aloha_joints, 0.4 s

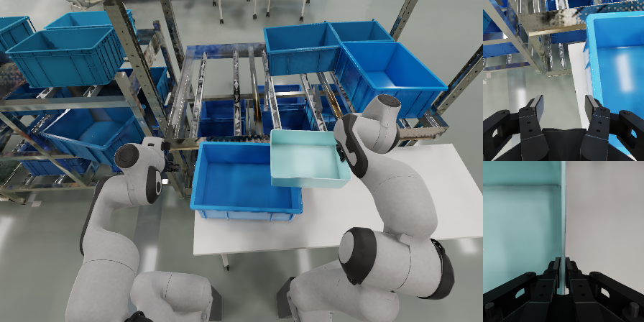R joints 17 -15 -35 -123 -3 110 -57, 459 -414 287, 2 9 -100, -8 -99 -10, 6. L joints -7 -41 14 -150 5 134 -33, 433 298 313, 42 -6 -90, -14 -99 -1, 51. Camera -104 6 1182, 54 0 -84, -4 -100 -3
[-0.122, -0.710, 0.247, -2.611, 0.080, 2.343, -0.580, 0.60, 0.291, -0.257, -0.615, -2.152, -0.055, 1.928, -0.994, 0.07]

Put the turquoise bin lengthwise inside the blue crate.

[-0.122, -0.710, 0.247, -2.611, 0.080, 2.343, -0.580, 0.60, 0.307, -0.331, -0.514, -2.215, -0.085, 1.920, -0.833, 0.00]
